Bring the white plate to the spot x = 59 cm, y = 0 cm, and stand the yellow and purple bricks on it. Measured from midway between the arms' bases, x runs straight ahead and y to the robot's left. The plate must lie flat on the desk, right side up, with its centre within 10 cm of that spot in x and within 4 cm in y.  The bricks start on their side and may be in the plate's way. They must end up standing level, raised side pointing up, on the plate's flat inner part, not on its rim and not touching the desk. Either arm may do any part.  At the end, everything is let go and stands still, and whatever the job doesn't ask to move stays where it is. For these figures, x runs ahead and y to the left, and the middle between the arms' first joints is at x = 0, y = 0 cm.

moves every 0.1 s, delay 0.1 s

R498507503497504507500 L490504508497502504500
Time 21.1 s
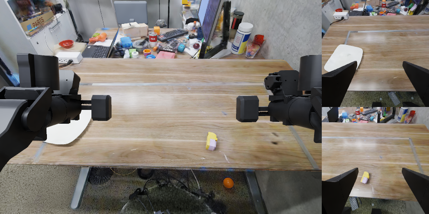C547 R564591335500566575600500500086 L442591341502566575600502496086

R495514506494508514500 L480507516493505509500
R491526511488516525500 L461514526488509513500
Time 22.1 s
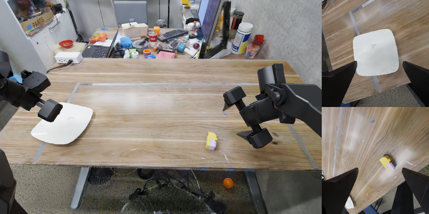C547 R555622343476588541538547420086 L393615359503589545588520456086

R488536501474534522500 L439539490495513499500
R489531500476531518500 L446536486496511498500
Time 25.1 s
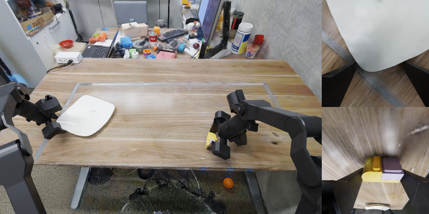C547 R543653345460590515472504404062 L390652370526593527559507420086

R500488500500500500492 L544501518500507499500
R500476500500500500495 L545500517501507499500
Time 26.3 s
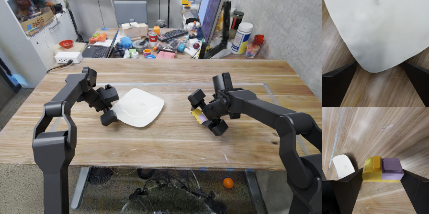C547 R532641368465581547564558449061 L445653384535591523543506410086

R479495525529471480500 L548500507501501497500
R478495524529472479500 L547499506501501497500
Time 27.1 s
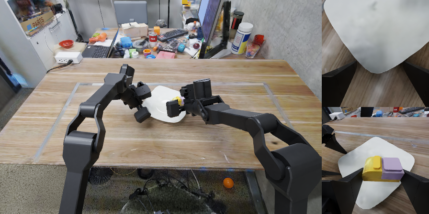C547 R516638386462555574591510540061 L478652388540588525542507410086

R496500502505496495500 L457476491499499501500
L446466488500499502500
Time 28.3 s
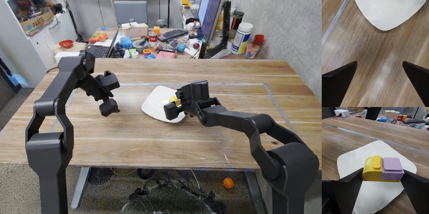C547 R514638387461552576589500546061 L449632380538589525543507410086

R495504507500502500500
R491508515500504500500
R481514523501507501500
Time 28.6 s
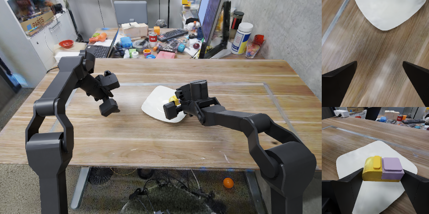C547 R513639389462552577590500544061 L449632380538589525543507410086

R477520528501508501500
R481522522501506501500
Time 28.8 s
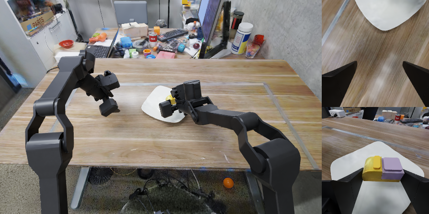C547 R509642394466551579592500540061 L449632380538589526543508410086

R489523515500504501500
R496518508
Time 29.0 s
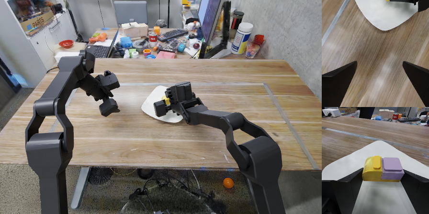C547 R506647398468551580593501536061 L449632380538589526543508410086

R499512504
R499506501500500500522
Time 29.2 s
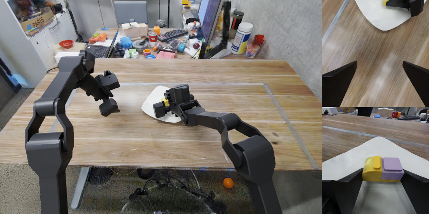C547 R505650399470551580594501535061 L449632380538589526543508410086

R500503501500500500522
R500501500500500500513
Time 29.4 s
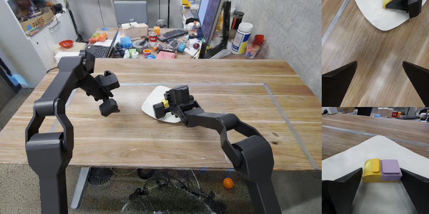C547 R505651399470551581594501535078 L449632380538589526543508410086

hold
R502494492
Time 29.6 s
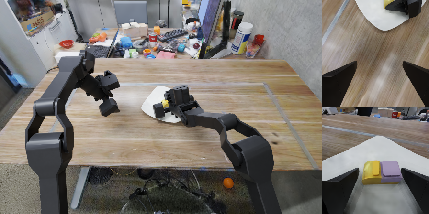C547 R505651399470551581594501535081 L449632380538589526543508410086

R506486486
R508475480
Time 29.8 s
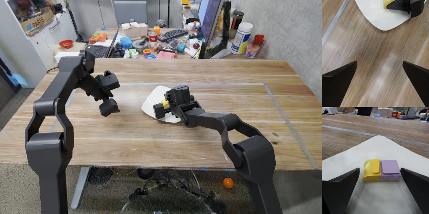C547 R506650398470551580594501535080 L449632380538589525543508410086

R509468477
R510467476
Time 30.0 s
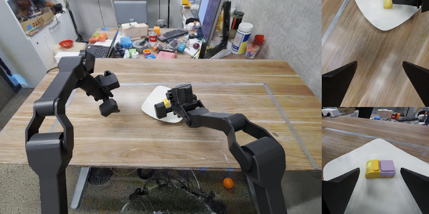C547 R507644394470551581594501535080 L449632380538589525543508410086

R510468475
R507476480
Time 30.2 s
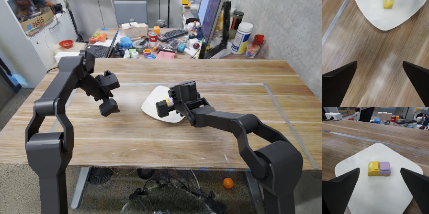C547 R509637389470551581594501535080 L449632380538589525543508410086

R506484485
R503492493
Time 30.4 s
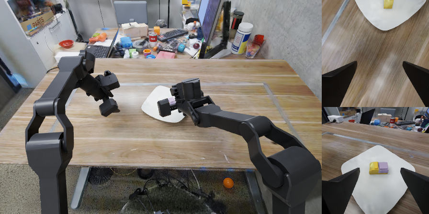C547 R510632385469550581594501535080 L449632380538589525543508410086

R501498497
hold
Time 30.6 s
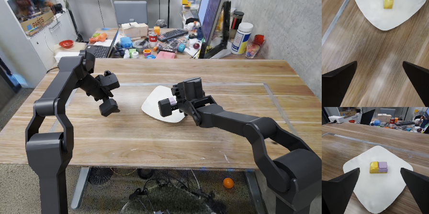C547 R511631384470551581594501535080 L449632380538589525543508410086

hold
hold
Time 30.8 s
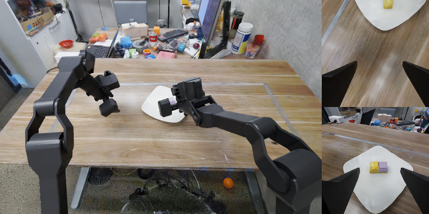C547 R511631384469551581594501535080 L449632380538589525543508410086

hold
hold
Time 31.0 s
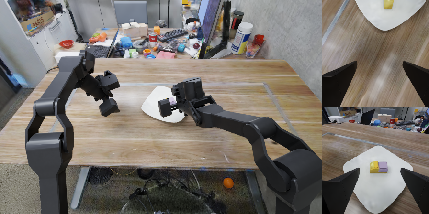C547 R511631384469551581594501535080 L449632380538589526543508410086

hold
hold
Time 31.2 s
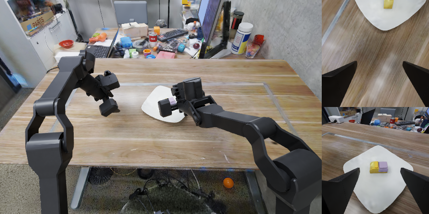C547 R511631384469551581594501535080 L449632380538589526543508410086

hold
hold
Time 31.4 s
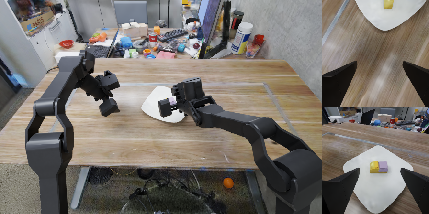C547 R511631384469551581594501535080 L449632380538589526543508410086

hold
hold
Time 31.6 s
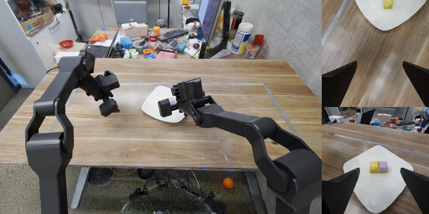C547 R511631384469551581594501535080 L449632380538589526543508410086

hold
hold
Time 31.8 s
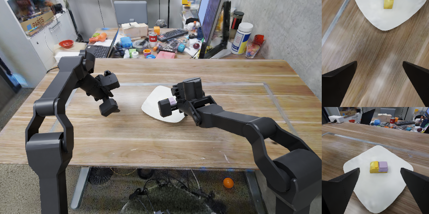C547 R511631384469551581594501535080 L449632380538589526543508410086

hold
hold
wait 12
done
